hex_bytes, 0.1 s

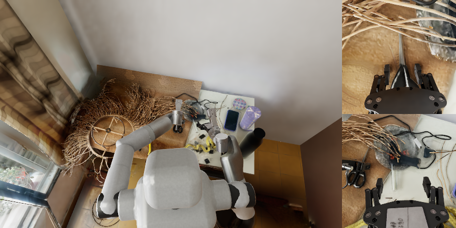R 199 1074 566, -18 60 78, 97 1 23, 70. L 39 1209 640, 4 91 41, 100 0 -9, 45. Camera 1224, 0 86 50, 100 0 0

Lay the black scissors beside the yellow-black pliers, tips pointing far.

8008008008008008000007FB7FE7FE800800800682
